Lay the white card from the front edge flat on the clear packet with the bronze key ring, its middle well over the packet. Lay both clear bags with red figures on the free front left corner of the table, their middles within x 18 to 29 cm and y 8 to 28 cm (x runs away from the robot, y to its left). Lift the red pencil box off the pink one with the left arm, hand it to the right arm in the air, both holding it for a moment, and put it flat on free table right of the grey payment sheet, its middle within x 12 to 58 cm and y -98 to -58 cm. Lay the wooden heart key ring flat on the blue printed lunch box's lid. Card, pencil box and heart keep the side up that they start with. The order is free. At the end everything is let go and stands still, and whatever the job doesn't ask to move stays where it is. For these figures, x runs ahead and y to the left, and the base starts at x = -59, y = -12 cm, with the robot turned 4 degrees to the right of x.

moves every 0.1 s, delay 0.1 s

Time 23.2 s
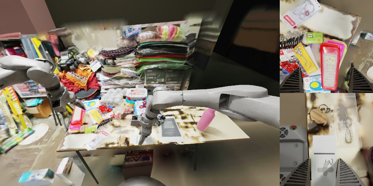C537 R500673342479598501502499600061e585568307 L391631368491596525406500466119e383538271 E500536

R500500500500500500494
R500500500500500500494
R500500500500500500494
R500500500500500500494
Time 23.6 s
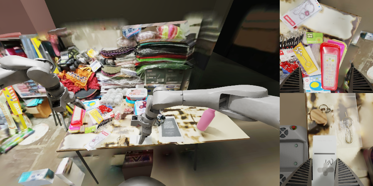C537 R500673342479598501502499600057e585568307 L391631368491596525406500466119e383538271 E500536

R500500500500500500495
R500500500500500500495
R500500500500500500507
hold
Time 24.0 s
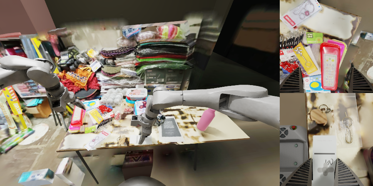C537 R500673342479598501502499600056e585568307 L391631368491596525406500466119e383538271 E500536

hold
hold
R501492499
R501485498
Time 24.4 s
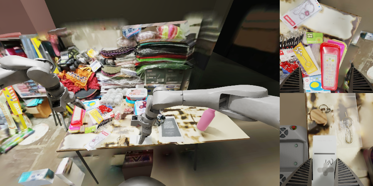C537 R500671341479598501502500600056e585567307 L391631368491596525406500466119e383538271 E500536

R503482497
R504482495
R504489497
R502496500e502493503
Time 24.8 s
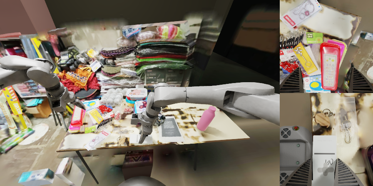C537 R501666340479598501502499600056e587565308 L391631368491596525406500466119e383538271 E500536

Re500494503
R500499503
hold
hold
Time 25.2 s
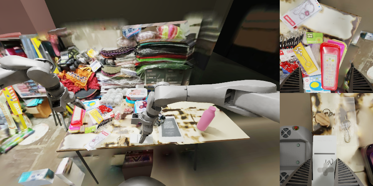C537 R501666340479598501502499600056e586564308 L391631368491596525406500466119e383538271 E500536

hold
R492500501
R484500502
R469499502500498500500
R458500502
R448500503500497500500
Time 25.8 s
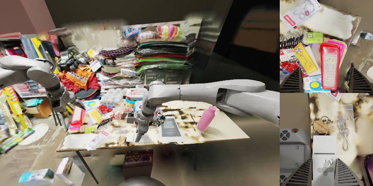C537 R488665342479598501501499600056e574563311 L391631368491596525406500466119e383538271 E500536

R443500505500497500500e443493508
R451502519e445488506
R459500536
R476504538
